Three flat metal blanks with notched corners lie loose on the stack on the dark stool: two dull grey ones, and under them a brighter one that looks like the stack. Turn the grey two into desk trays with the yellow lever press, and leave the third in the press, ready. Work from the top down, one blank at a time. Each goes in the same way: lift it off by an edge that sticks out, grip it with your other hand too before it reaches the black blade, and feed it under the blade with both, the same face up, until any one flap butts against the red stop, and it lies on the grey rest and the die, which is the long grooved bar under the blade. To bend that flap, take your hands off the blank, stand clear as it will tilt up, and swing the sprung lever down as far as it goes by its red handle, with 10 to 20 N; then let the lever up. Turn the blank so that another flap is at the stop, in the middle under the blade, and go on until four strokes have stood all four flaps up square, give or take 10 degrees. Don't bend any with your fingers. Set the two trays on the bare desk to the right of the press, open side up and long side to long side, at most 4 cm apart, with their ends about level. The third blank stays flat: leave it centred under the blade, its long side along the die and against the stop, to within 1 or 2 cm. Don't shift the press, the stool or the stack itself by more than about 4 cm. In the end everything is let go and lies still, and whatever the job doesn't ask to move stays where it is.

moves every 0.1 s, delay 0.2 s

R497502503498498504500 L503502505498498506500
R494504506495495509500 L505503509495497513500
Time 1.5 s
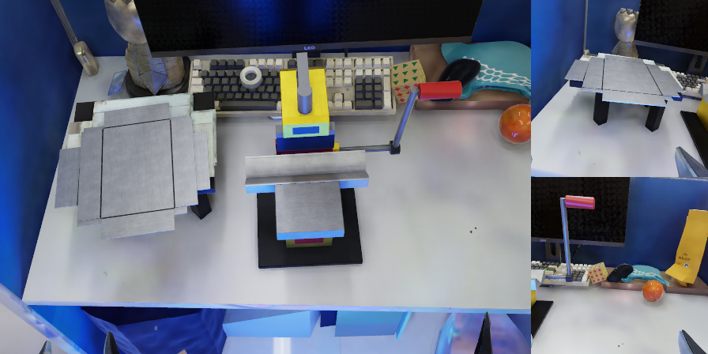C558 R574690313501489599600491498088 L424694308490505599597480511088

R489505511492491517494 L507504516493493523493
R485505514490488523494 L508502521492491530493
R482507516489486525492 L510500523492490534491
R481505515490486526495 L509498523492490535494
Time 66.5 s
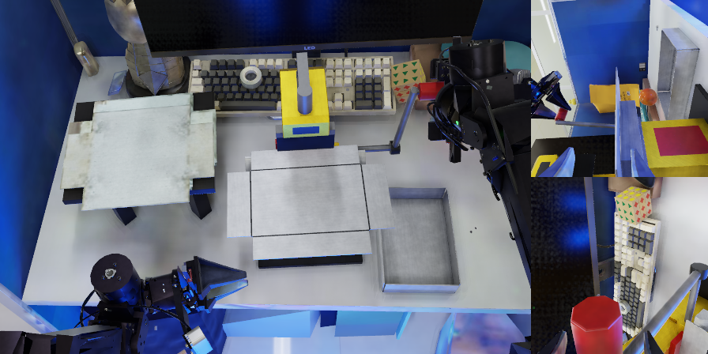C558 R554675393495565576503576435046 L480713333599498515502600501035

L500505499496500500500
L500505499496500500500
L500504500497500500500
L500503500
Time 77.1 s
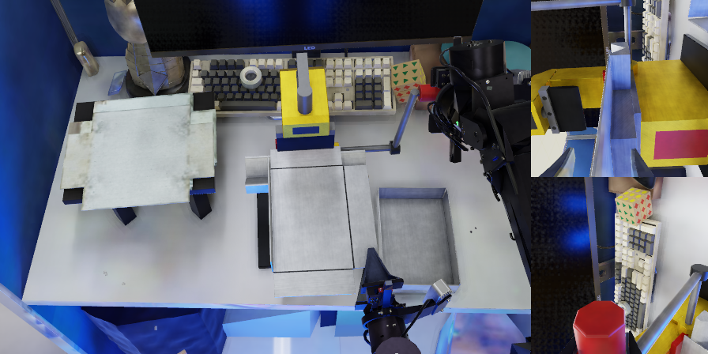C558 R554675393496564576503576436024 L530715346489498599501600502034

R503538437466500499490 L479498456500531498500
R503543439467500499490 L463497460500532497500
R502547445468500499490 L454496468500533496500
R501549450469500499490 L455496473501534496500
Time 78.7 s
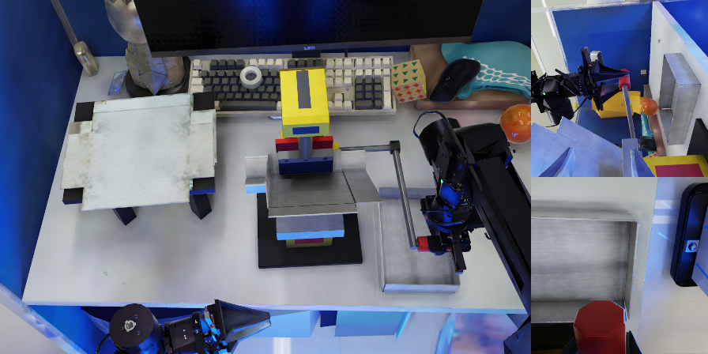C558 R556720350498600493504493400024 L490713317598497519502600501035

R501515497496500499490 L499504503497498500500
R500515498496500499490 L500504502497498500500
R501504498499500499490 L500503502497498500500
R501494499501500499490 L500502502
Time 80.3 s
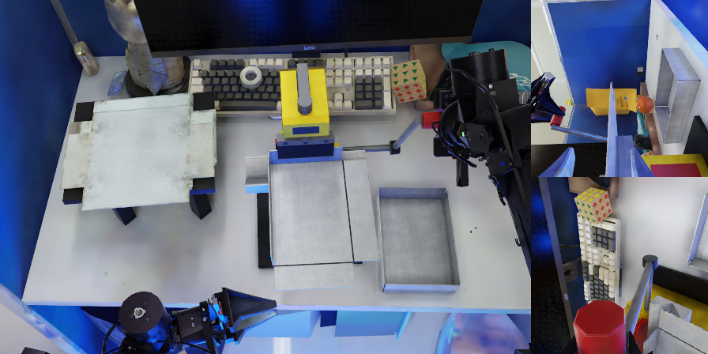C558 R555678382496576565503565424024 L492714322598498520502600499035

R501497513504501500515 L510499518500500500494
R500503505 L507500512
R500504501 L503500506
R500505500 L501499503
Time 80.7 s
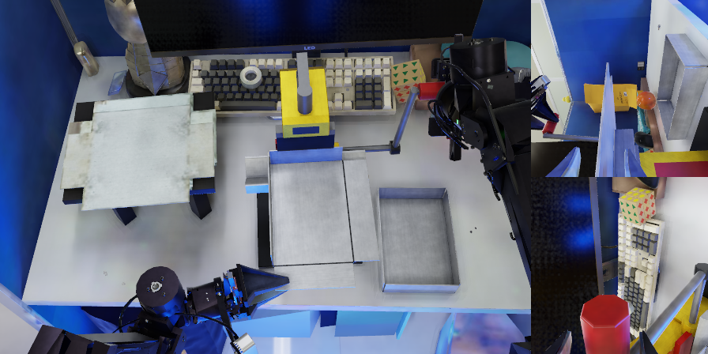C558 R554673393496564577502577436040 L497714332598498521502600499027

R500505500
R500505500
R501505500
R500503500
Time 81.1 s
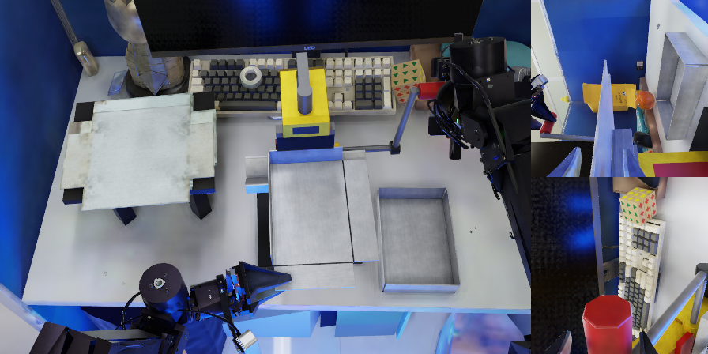C558 R554673393496564577502577436040 L497715333598498521502600498026

hold
hold
L500499500500500500474
L500499500500500500474
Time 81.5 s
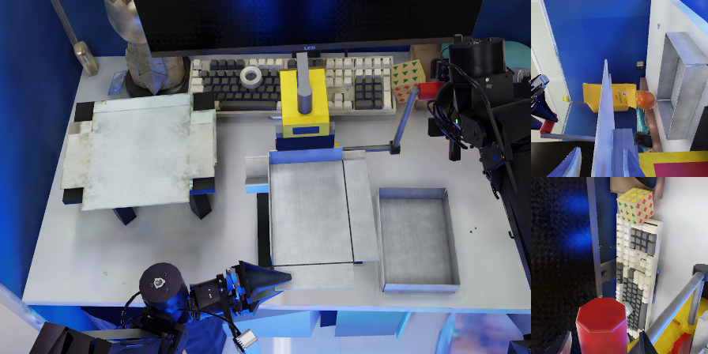C558 R554674393496564577502577436040 L497715333598498521502600498026

L501497494500499500487
L503495487500498500500
L512495479500490500500
L520496474501483499500
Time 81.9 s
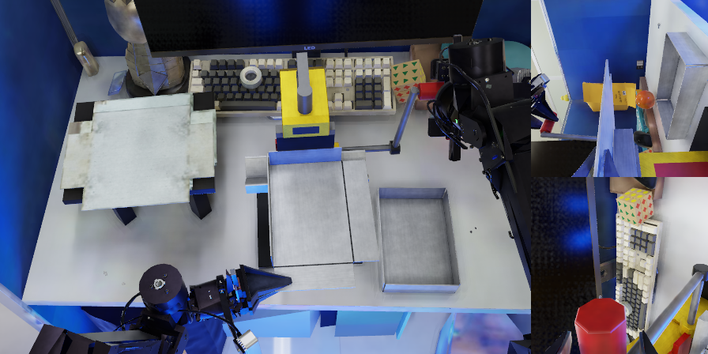C558 R554674393496564576502577436040 L498714332598499522502600497002

L527496480501475499499
L529495490501470498499
L529494500501467498499
L525494508501464498499
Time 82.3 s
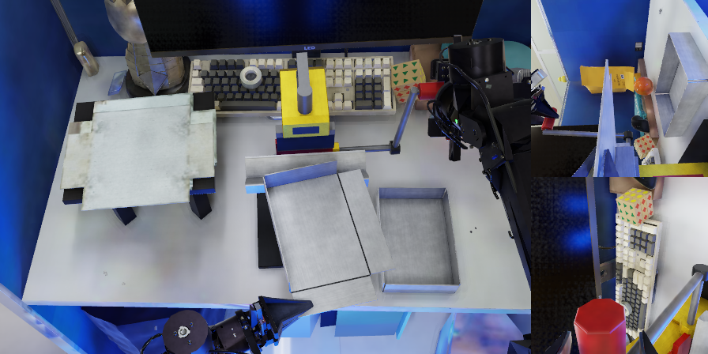C558 R554674393496564576502577436040 L508714322591500542501600498002

L523493516501463498499
L520493520501463498499
L519493523501465498499
L519494524501466499499
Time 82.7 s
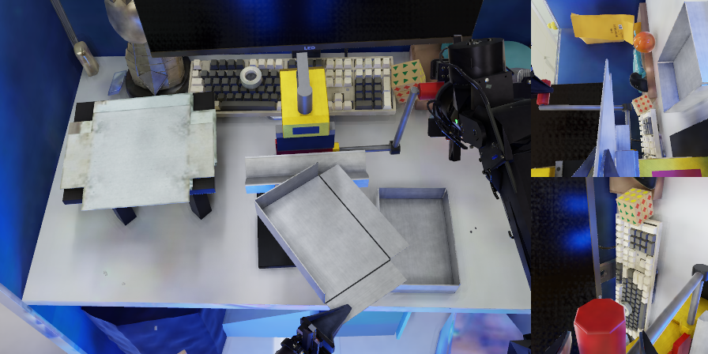C558 R554674393496564576502577436040 L520714322572500570501600498002

L517493526501467499499
L516493526501467499499
L514493530501468500499
L513494532501470501499
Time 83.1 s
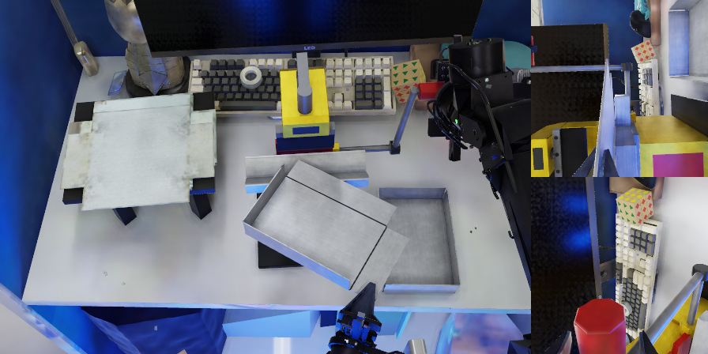C558 R554674393496564576502577436040 L530713333531500595503600499002

L509496536501475501499
L505498539500479502499
L502499540500483502499
L501499539500485502499
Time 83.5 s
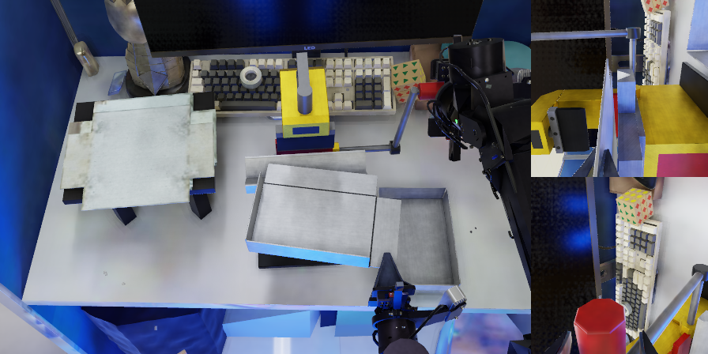C558 R554674393496564576502577436040 L536713346496499600504600502002

L501501529500491502499
L502502519499497503499
L502500511
L501499509
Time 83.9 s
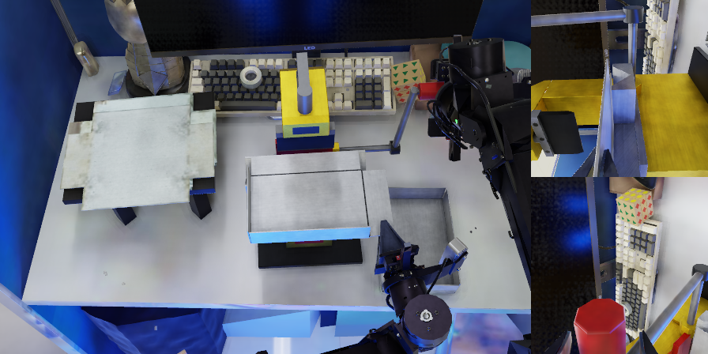C558 R554674393496564576502577436040 L536714359479499598503600502002

L501499506
L502499504
L502499502
L502499502
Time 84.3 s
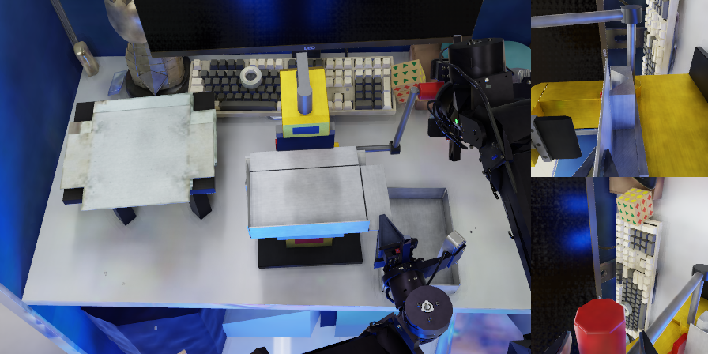C558 R554674393496564576502577436040 L536714362478499598502600501002

L502499502
L502499502
L502499502
L502499501
L502499500
L502499500
L502499500
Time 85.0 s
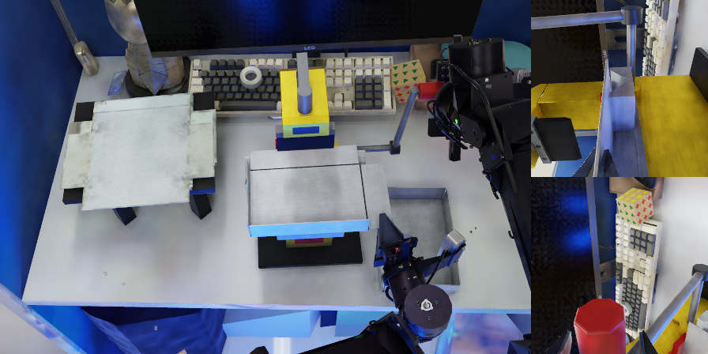C558 R554674393496564576502577436040 L536714363478499598502600501002

L502499500
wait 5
R500500500500500500460 L502499500501501500534
R500500500500500500460 L502499500501501500534
R500504488496500500474 L500501490500504498524
R501507475492500499477 L499504481499507499505
R502519455480500499477 L500501468500517498500
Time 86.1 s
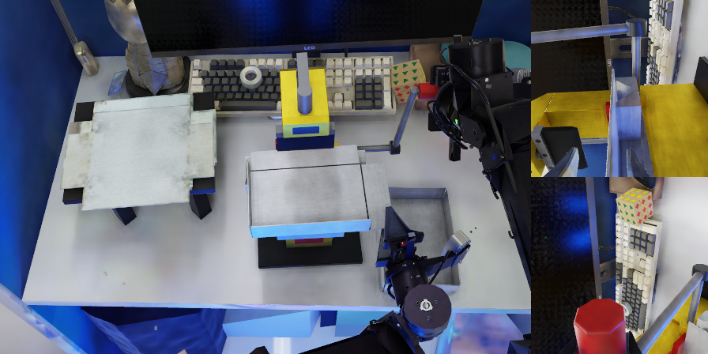C558 R554674393496564576502577436024 L538713363483498598500600502030

R503528440469500499477 L498494461501524496500
R503538436465500499490 L476493469502527495500
R502544438466500499490 L457493480502528496500
R502547445468499499490 L442493490501527496500
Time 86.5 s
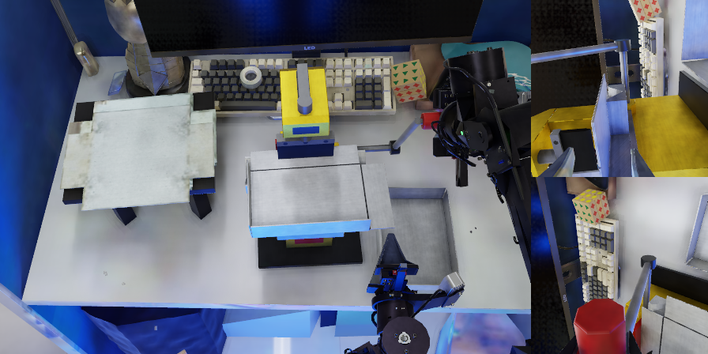C558 R555679379497580561503561421024 L537716350509500600498600500035

R502548451470499499490 L440492492501527496500
R501553454470499499490 L443492492501529496500
R501564448466500499490 L444493493501531497500
R501566454467500499490 L444493498501532498500
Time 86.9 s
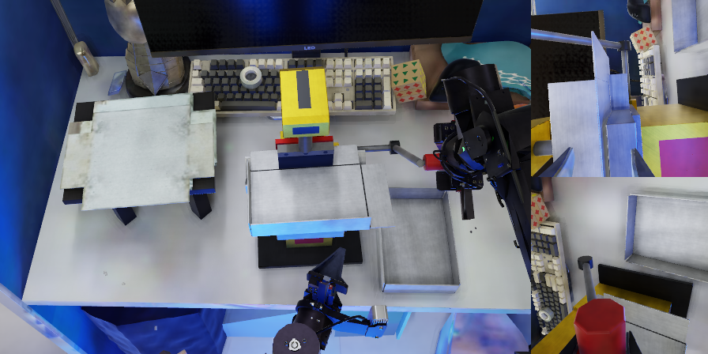C558 R555688366497591542503542409024 L516715344545501589499600500035

R501564465471500499490 L445493500501533499500
R501555477477500499490 L447495500500535500500
R500548484482500499490 L447498499499536501500
R500540490485500499490 L455499509498533501524
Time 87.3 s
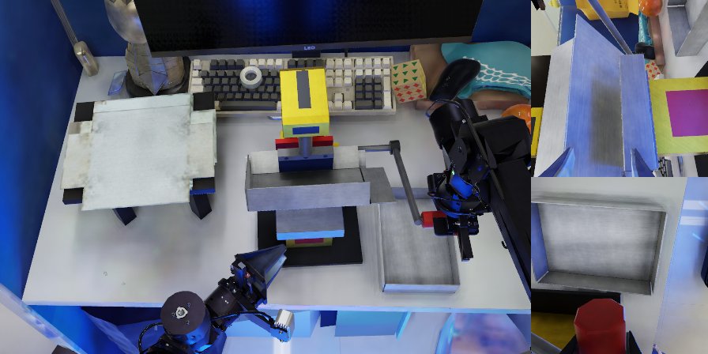C558 R556707353498600509504509401024 L493711345577498564502600501035

R500535493487500500490 L462501520497531501524
R500527495491500500490 L476504520496521501525
R500520497495500500490 L486505515496513501513
R500515498497500500490 L496505508496505501507
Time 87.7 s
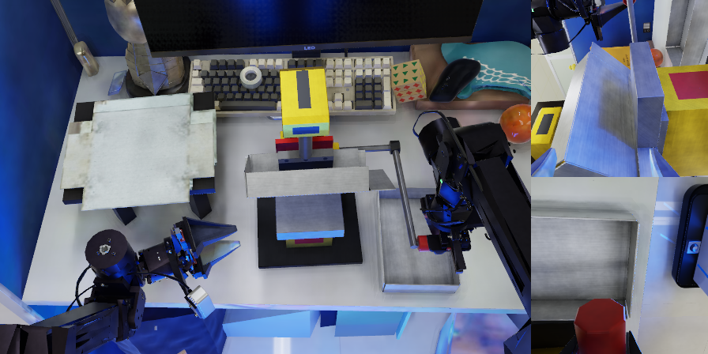C558 R556719350499600494504494400024 L476708350596497528502600502060

R500514498497500500490 L498505504497501500500
R500514498496500500490 L499506502497498500500
R500514498496500500490 L499504503497498500500
R500504498498500500490 L498504504497497500500
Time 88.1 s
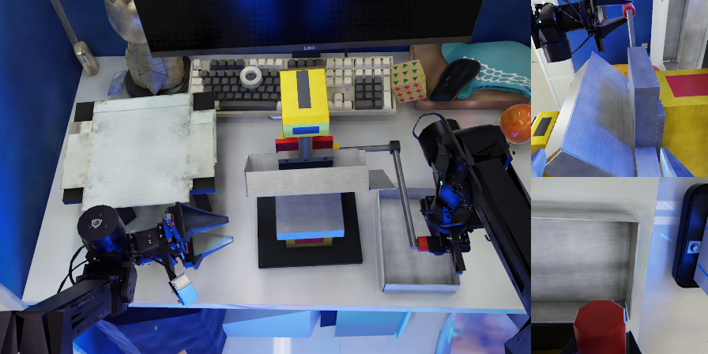C558 R556720350499600494504494400024 L474708352598498518502600501070

R500493499501500500490 L498504504497497500500
R500470505509500500490 L499503503498497500500
R500447512518500500490 L499503502
R501434523524500500490 L499502501
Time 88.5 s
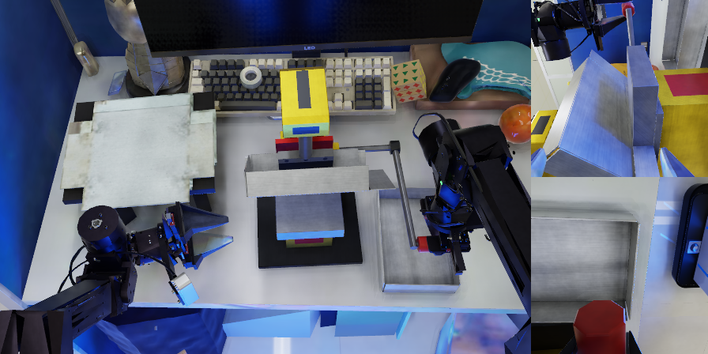C558 R556719350499600495504495400024 L474709352598498519502600499070

R501435531525500500490
R500445537525500500490
R500452541526500500490
R500458547528500500490 L509500504
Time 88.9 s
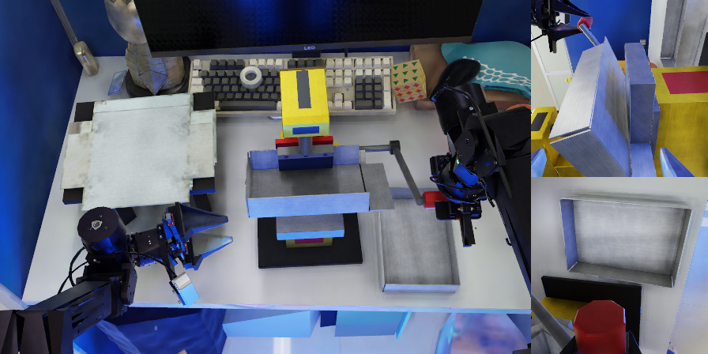C558 R556695360498596527504527404024 L474709353598498520502600499070

R500461552530500501490 L517499508
R499468555529500501490 L527498513500501500491
R499474555527500501490 L531498515500501500491
R499485538517500500518 L525500512499500500493
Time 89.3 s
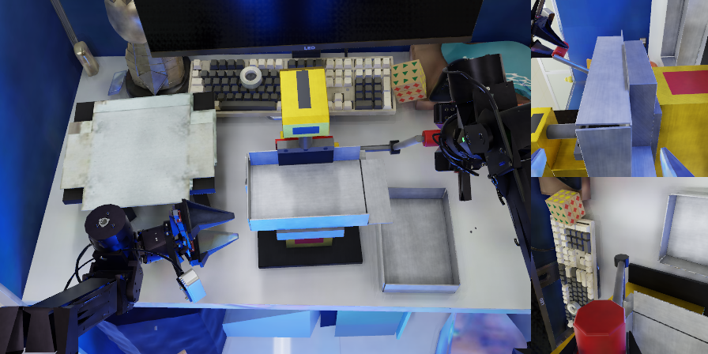C558 R555681376497583556503556417024 L476710354598499521502600499070

R499491526511500500518 L517500507
R500496511504500500515 L507499504
R500496504 L503499502
R500496502
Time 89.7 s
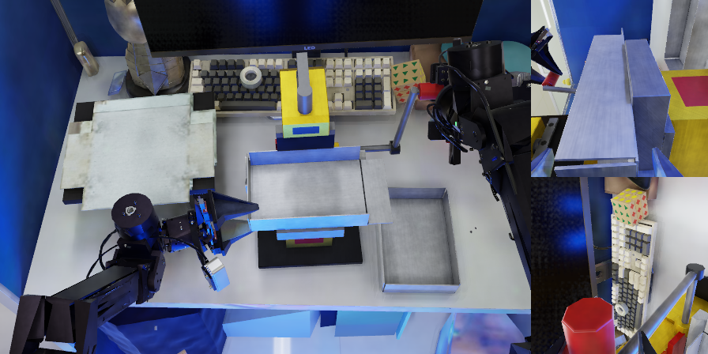C558 R554675392496565575502576435040 L485710359598499520502600499060

R500498500
hold
hold
R500496500
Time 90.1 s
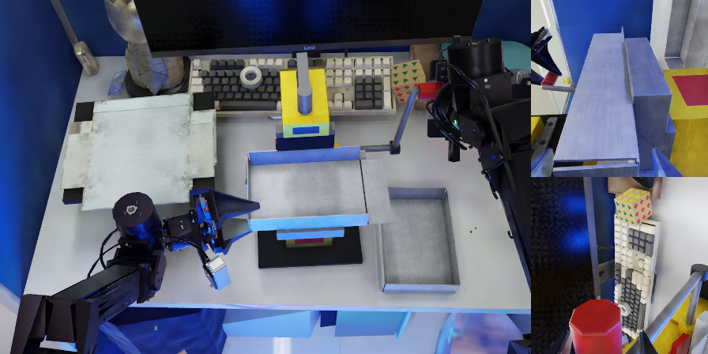C558 R554675393496565576502576435040 L486709359598499520502600498060

R500496500
R500497500
hold
hold
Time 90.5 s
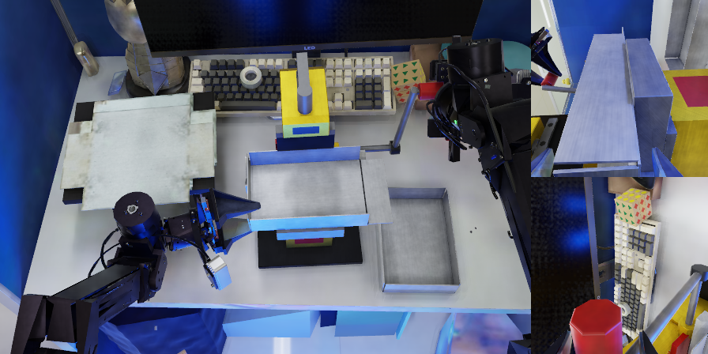C558 R554675393496565576502576435040 L486709359598499520502600498060

hold
L500500500500500500460
L500500500500500500460
L500497494500499500460
L501495488500498500461
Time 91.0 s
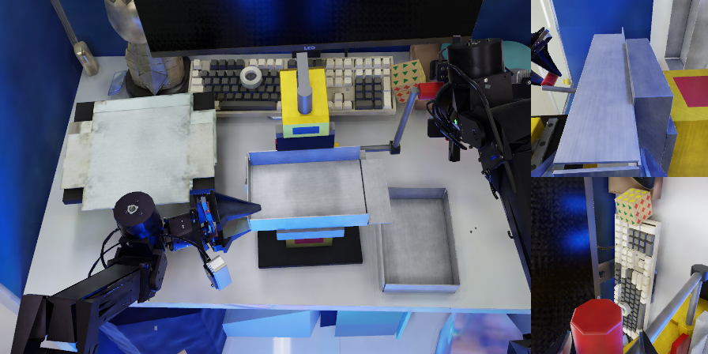C558 R554675393496565576502576435040 L486709359598499520502600498043

L504495474500492499461
L507495464501487499461
L513494459501479499490
L516494461501473499490
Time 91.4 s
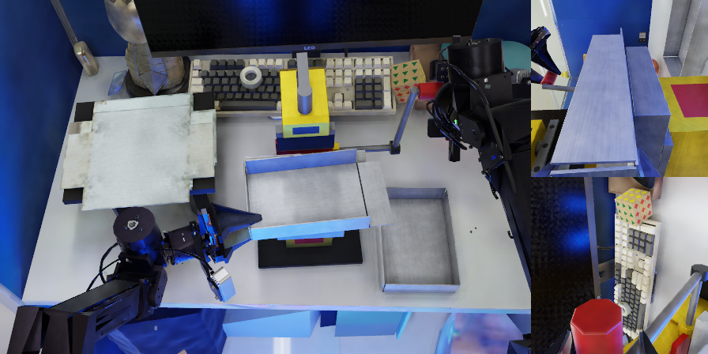C558 R554675393496565576502576435040 L486709355597499526501600497040

L517494465502470498490
L516493470502468498490
L515492478502467498490
L514492485501466498490
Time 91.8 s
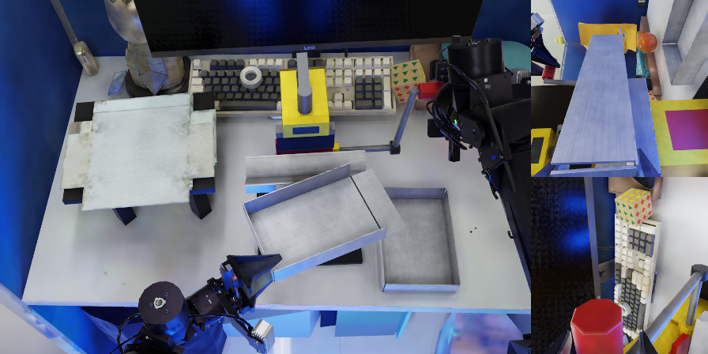C558 R554675393496565576502576435040 L496709337583501556501600497040

L511492494502465498490
L509492500502464497490
L509491503502464497490
L509490503502465497490
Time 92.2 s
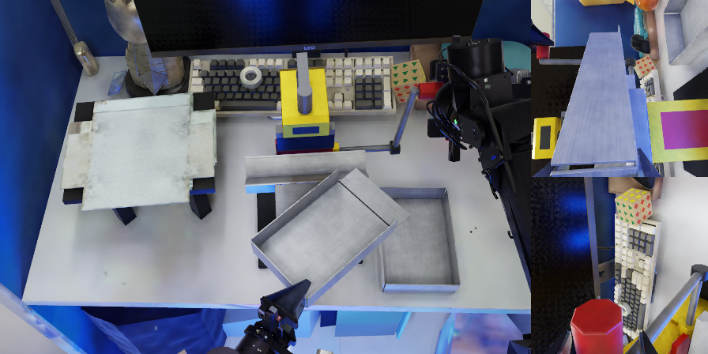C558 R554675393496565576502576435040 L506709329557502582500600498040

L511490504502466497490
L513489505502467497490
L513490510502470497490
L512493514502473498490
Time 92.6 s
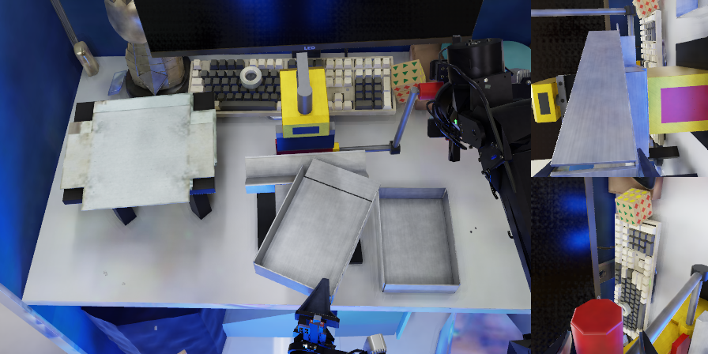C558 R554675393496565576502576435040 L513709331518501598500600499040

L509497520501478499490
L507498522501482499490
L503497520501491498490
L499498518501497498490
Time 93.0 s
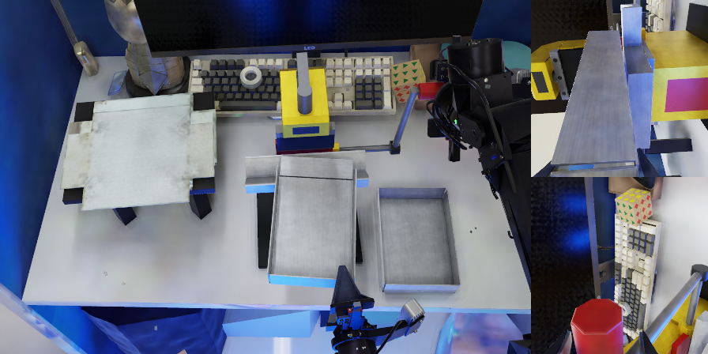C558 R554675393496565576502576435040 L518709337486499599500600501040

L498496513
L501497510
L503497505
L503497503
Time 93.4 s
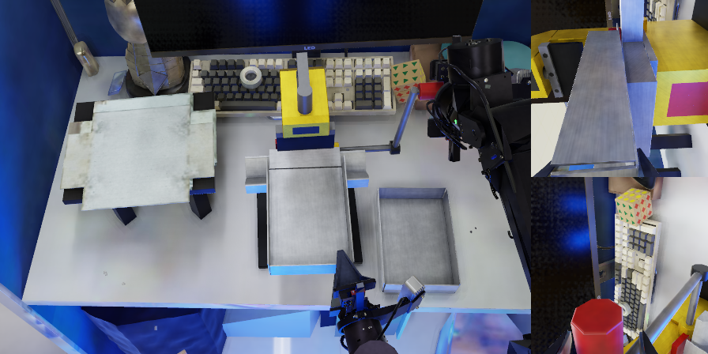C558 R554675393496565576502576435040 L517710343478499598501600501040

L503496502
L503497502
L503497502
L503497502
L502497502
L502497502
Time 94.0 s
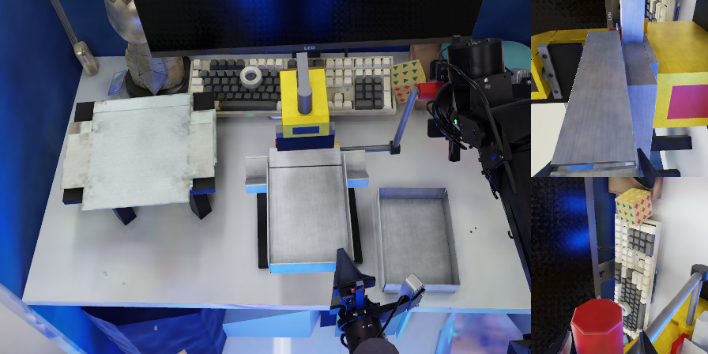C558 R554675393496565576502576435040 L518710344479499598502600501040

L503497501
L503497501
L502497501
L501498501
L501498500
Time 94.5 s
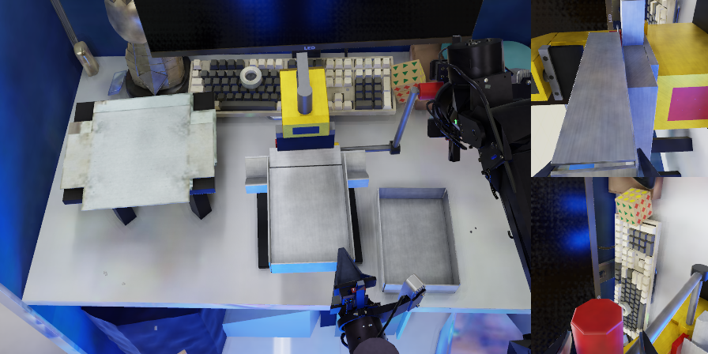C558 R554675393496565576502576435040 L518710344479499598501600501040

L501498500
hold
hold
R500500500500500500460 L500499500500500500526
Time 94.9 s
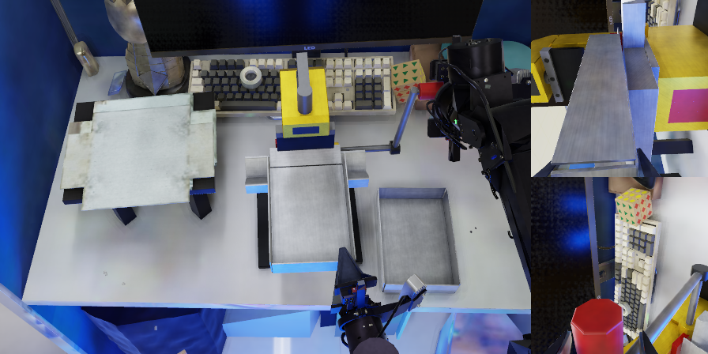C558 R554675393496565576502576435040 L518710344480499598501600502040

R500500500500500500460 L500499500500499500526
R500504488496500500474 L501500492500503500522
R501508475491500500477 L498505482499506502500
R501519456480500500477 L500505468499514501500
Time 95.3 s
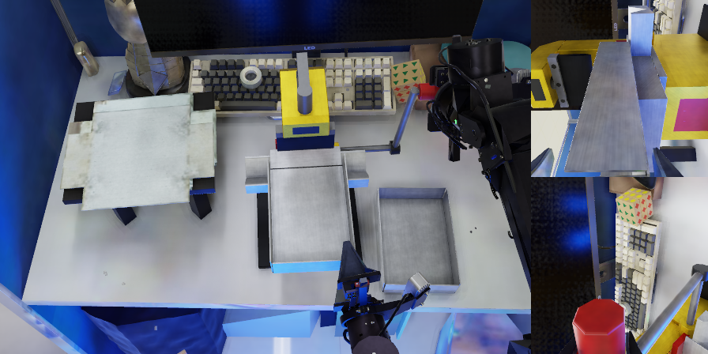C558 R554675393496564576502576436024 L520708345483498598503600503060

R502528442470500499477 L499503460499519500500
R502538437466500499490 L479502468499510499500
R502543439467500499490 L459502481499500499500
R502547446468500499490 L445504496499494500500
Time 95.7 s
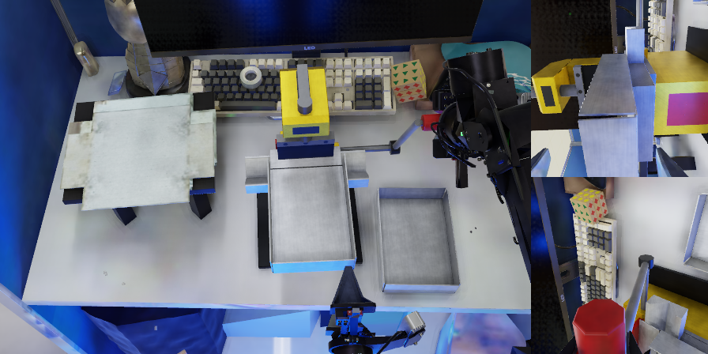C558 R555678381496577563503564423024 L520709334500498600501600502065

R502548452469500499490 L442505505499492500500
R502554453470500499490 L443507513499494500500
R502566445465500499490 L446509516500496500500
R502570450465500498490 L448509518500497500495
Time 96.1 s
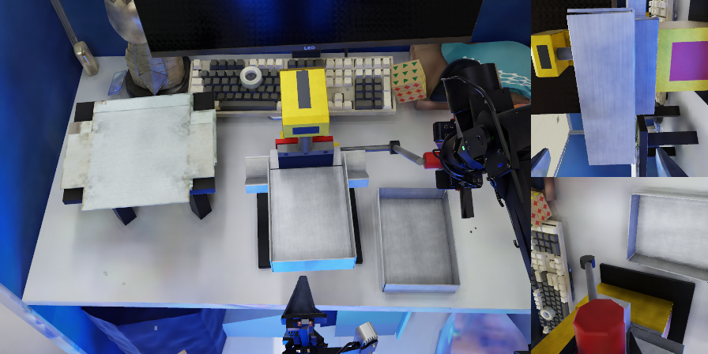C558 R555687367497590543503543410024 L501708331500498600502600502065

R501567461468500498490 L449509519499498501495
R501561473473500498490 L449508519499498500494
R502555480477500498490 L450510519
R502546487482500498490 L450510519
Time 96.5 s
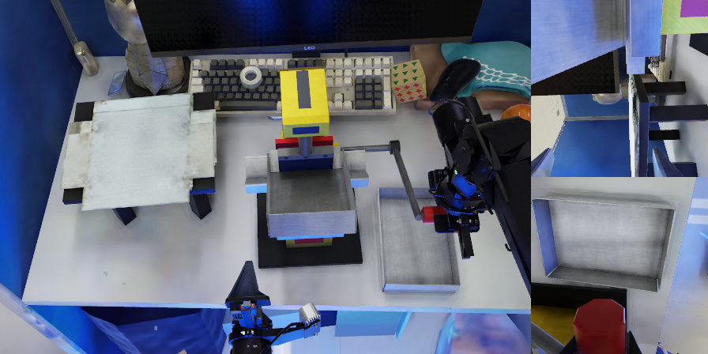C558 R556706354497599513504513401024 L481709338497497600502600503060

R502540491485500498490 L450510519
R502531495490500498490 L450510519499498501500
R502525496493500498490 L450510518
R502517497496500498490 L450509518499499500494
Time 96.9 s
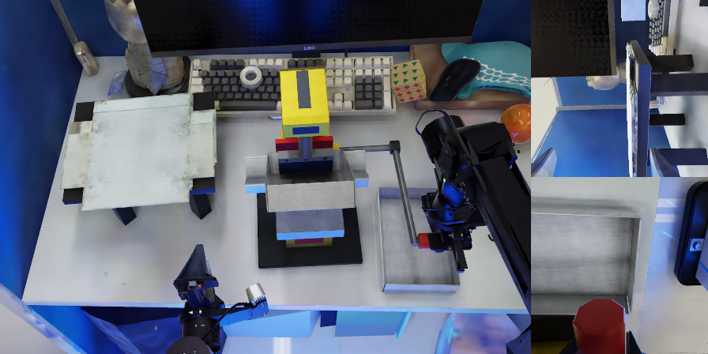C558 R556718350498600496504496400024 L464711345497497600502600503058

R502514498496500498490 L451510518498499500494
R502514498496500498490 L455510520498499500494
R502514498496500498490 L459512523
R502504498498500498490 L474512527
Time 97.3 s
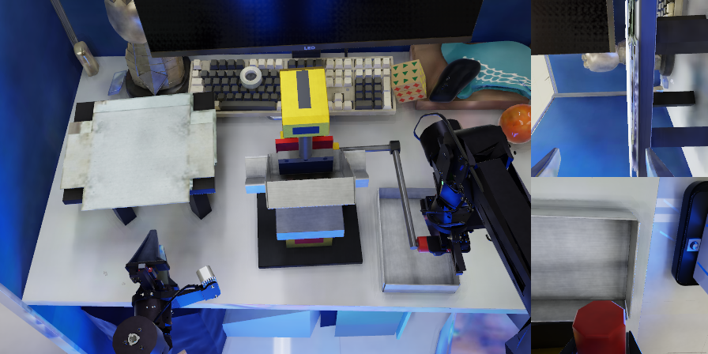C558 R556720350498600494504494400024 L443712354496496600502600504052

R502493499501500498490 L486513528497499499500
R502470506509500498490 L494514528496499499495
R503448512518500499490 L495514527496498499495
R503437523523501499490 L495513523496497499488
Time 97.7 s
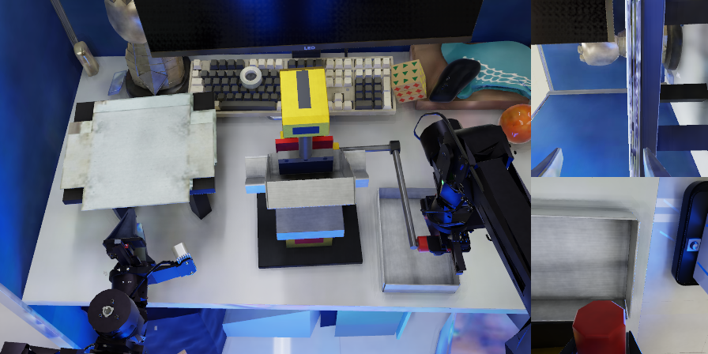C558 R556719350498600495504495400024 L435713365497495600501600505048

R502440529523501499490 L495514520496497499490
R501451534523501499490 L495513513496497499491
R501458537523501499490 L495512508496497499500
R501463543525501499490 L496511503497497499500
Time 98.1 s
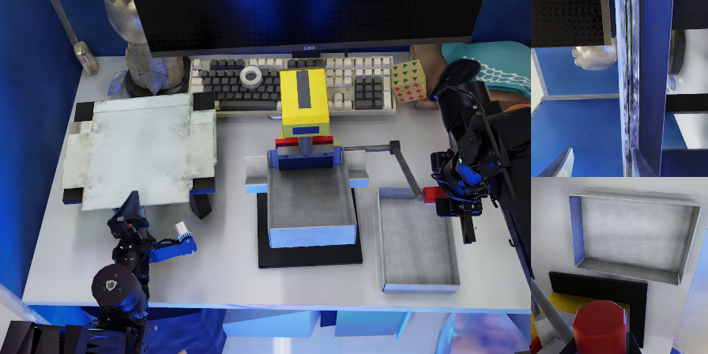C558 R555694361496595530504530405024 L434714374497495600501600505035

R502466548526501499490 L495511501497497499500
R502471552526501499490 L495511499497497499500
R501475553526502499490 L496509499497498499500
R501485538518502499518 L496508499497498499500
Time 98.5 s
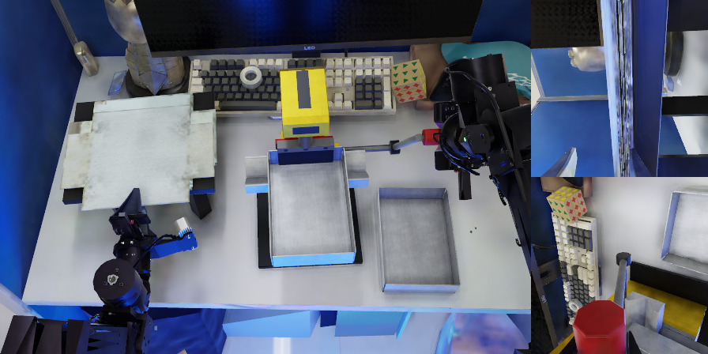C558 R555680379495579561503561421024 L434715375497496600501600504032

R502491527511502499518 L496509499497497499500
R502496514505501499515 L496508499497497499500
R501503506 L496506499
R501504503 L498503500
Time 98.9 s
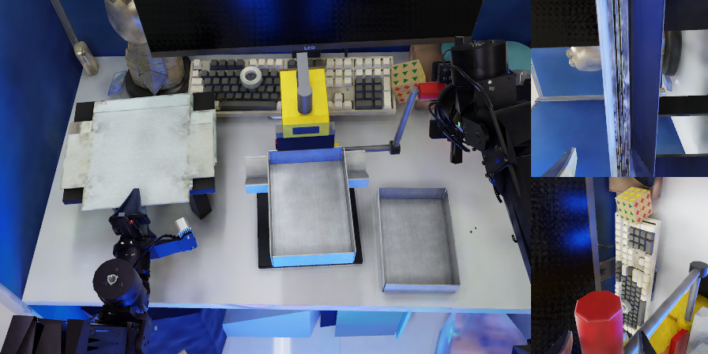C558 R554673392496564577502577436040 L434716375496497600502600503032

R500504502
R500504502
R501503502
R501502501
